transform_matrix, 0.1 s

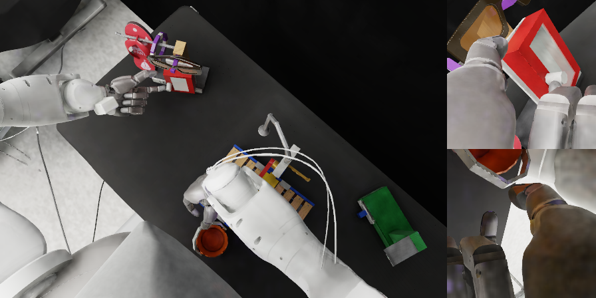R 225 72 122, -41 -42 -81, -19 -83 52, 25, tips -42 -82 195, -38 -113 194, -19 -80 96, 0 -82 92, 20 -87 81. L 409 411 139, 83 -54 11, 0 -20 -98, 64, tips -51 65 200, -50 139 200, -17 78 100, 1 80 93, 21 83 84. Camera 261 25 998, 15 14 -98, 68 -73 0
right matrix: 0.890 -0.194 -0.412 0.225 -0.373 -0.830 -0.415 0.072 -0.262 0.523 -0.811 0.122; gripper: 0.025; thumb: -0.042 -0.082 0.195; index: -0.038 -0.113 0.194; middle: -0.019 -0.080 0.096; ring: 0.000 -0.082 0.092; little: 0.020 -0.087 0.081
left matrix: -0.555 -0.001 0.832 0.409 -0.816 -0.195 -0.544 0.411 0.163 -0.981 0.108 0.139; gripper: 0.064; thumb: -0.051 0.065 0.200; index: -0.050 0.139 0.200; middle: -0.017 0.078 0.100; ring: 0.001 0.080 0.093; little: 0.021 0.083 0.084

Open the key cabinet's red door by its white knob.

right matrix: 0.891 -0.194 -0.411 0.225 -0.372 -0.830 -0.415 0.072 -0.261 0.523 -0.812 0.122; gripper: 0.028; thumb: -0.041 -0.082 0.195; index: -0.038 -0.112 0.194
left matrix: -0.504 0.007 0.864 0.404 -0.840 -0.237 -0.488 0.400 0.202 -0.971 0.125 0.139; gripper: 0.067; index: -0.049 0.138 0.200
